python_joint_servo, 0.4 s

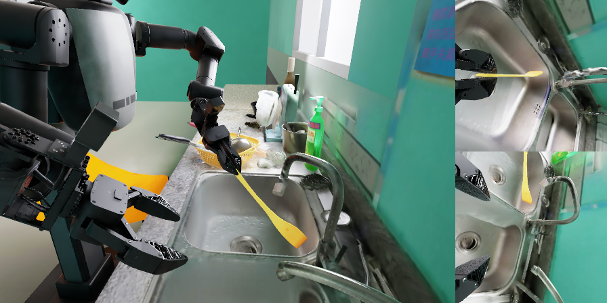R joints 4 -8 -48 -128 32 48 93, 372 -453 331, 75 30 -59, 36 -93 -2, 92. L joints 92 140 53 -118 81 2 36, 428 -27 240, 56 -57 -61, -77 -63 -12, 5. Camera 469 -787 625, -9 92 -38, 100 9 0
right.servo_j([0.061, -0.138, -0.830, -2.241, 0.554, 0.845, 1.626])
right.gripper.move(0.092)
left.servo_j([1.603, 2.448, 0.921, -2.066, 1.421, 0.038, 0.630])
left.gripper.move(0.005)

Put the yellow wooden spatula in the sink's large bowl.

left.servo_j([1.831, 2.686, 1.185, -1.655, 1.486, 0.430, 0.542])
left.gripper.move(0.000)
